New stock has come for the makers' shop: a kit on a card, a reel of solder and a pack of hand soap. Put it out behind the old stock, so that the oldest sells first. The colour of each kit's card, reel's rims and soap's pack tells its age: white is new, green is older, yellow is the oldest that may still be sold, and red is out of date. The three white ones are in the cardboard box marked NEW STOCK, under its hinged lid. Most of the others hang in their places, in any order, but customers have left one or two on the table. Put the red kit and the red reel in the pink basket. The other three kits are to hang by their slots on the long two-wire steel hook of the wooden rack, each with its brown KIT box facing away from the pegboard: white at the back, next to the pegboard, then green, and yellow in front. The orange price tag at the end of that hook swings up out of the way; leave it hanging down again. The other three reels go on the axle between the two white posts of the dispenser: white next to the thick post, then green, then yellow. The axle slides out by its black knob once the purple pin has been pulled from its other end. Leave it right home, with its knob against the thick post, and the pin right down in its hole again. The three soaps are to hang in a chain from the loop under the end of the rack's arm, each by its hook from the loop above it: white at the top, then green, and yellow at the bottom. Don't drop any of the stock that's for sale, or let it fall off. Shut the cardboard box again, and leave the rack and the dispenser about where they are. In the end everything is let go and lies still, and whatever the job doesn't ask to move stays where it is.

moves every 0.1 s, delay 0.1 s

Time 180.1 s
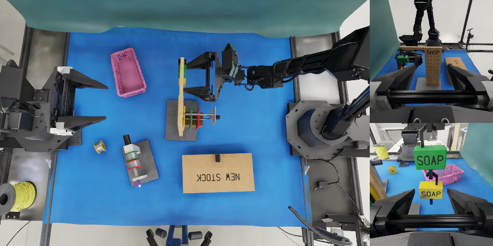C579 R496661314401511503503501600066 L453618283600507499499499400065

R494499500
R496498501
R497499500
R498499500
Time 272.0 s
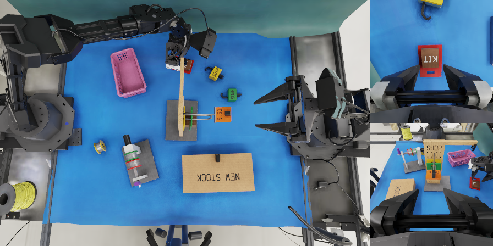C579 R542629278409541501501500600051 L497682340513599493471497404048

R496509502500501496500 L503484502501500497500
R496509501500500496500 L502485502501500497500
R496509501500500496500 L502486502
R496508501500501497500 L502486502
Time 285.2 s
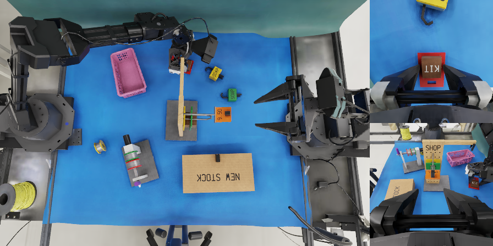C579 R542629278409541502502499600051 L499688339515599495472499404048

R496509500500500496500
R496510500500500496500
R496509501500500497500
R496510501500500496500
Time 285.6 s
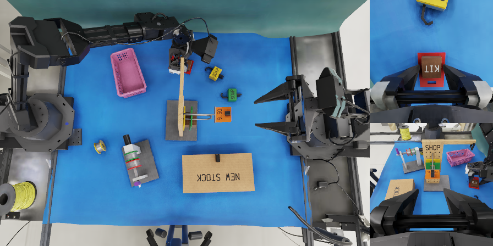C579 R542629278409541502502500600051 L499689339515599495472499404048

R496508501500500497500
R496509502500501496500
R496509502500501496500 L500501500500501500492
R496508502500501497500 L500500500500501500492
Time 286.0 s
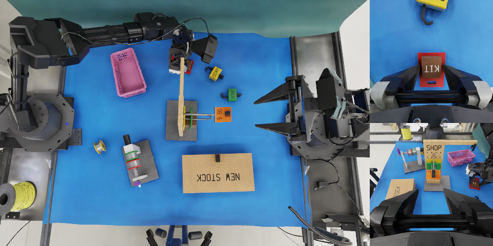C579 R542629278409541501501499600051 L499689339515599495472499404045

R496509502499501497500 L500501500500500500484
R496509501499501496500 L500501500500500500484
R496509502500501496500 L500500500500501499484
R496508502500501497500 L500501500500501500492
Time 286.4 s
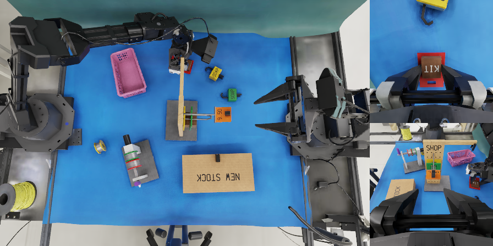C579 R542629278409541501501500600051 L500689339515599495473499404037

R496509501500501496500 L499500500500501500492
R496508501500501497500 L500500499500501500492
R496509501500500496500
R496510501500500496500
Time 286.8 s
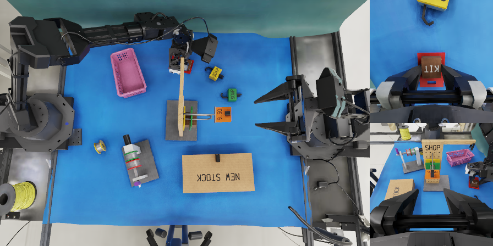C579 R542629278409541502502499600051 L500689339515599495473499404037

R496509501499500496500
R496508502500501497500
R496509502500501497500
R496509502500501497500
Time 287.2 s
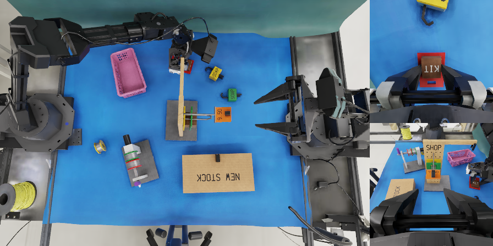C579 R542629278409541502501499600051 L500689339515599495472499404037

R496510501500501496500
R496510501500501496500
R496510501500500496500
R496509500500500496500
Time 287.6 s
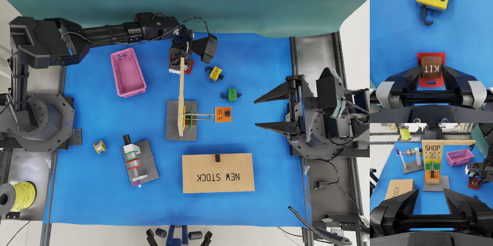C579 R542628278409541502502499600051 L500689339515599495472499404037

R496509501499501496500
R496510501499501496500
R496509501500500496500
R496509501500500496500
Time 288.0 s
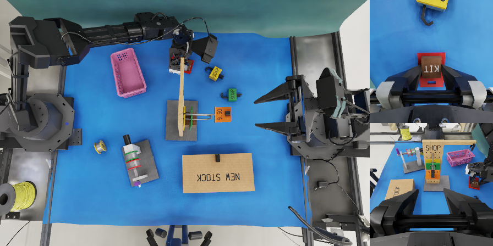C579 R542629278409541501501500600051 L500689339515599495472499404037

R496509501500501496500
R496510502500501496500
R496509502500501496500
R496508501500500497500
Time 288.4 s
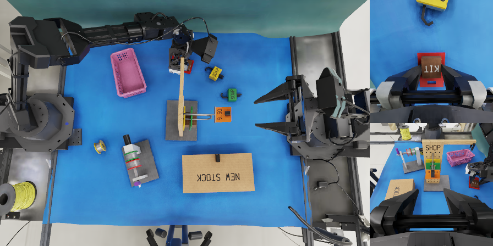C579 R542629278409541502502500600051 L500689339515599495472499404037

R496509501500500497500
R496510501500501496500
R496509502499501496500
R496510502500501496500
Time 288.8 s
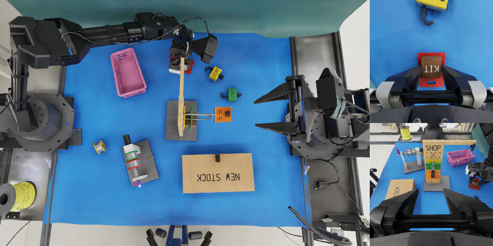C579 R542629278409541502502500600051 L500689339515599495472499404037

R496510501500501496500
R496508501500501497500
R496508500500500497500
R496509500500500496500
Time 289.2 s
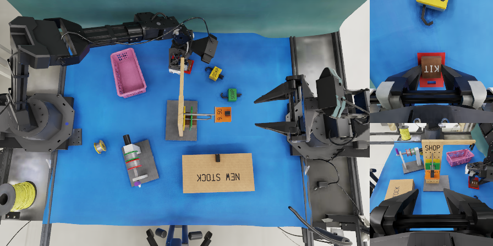C579 R542629278409541502502500600051 L500689339515599495472499404037

R496510501500500496500
R496509501500500496500
R496509501500500496500
R496509502500501496500
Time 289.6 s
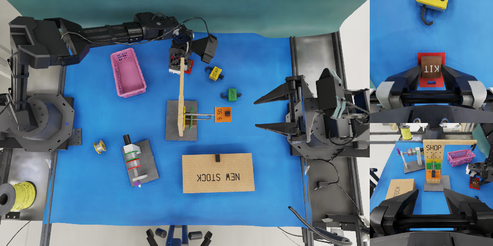C579 R542629278409541501501500600051 L500689339515599495472499404037

R496508502500501497500
R496509502500501497500
R495508502499501497500
R496509502499501496500 L497485503499502500490
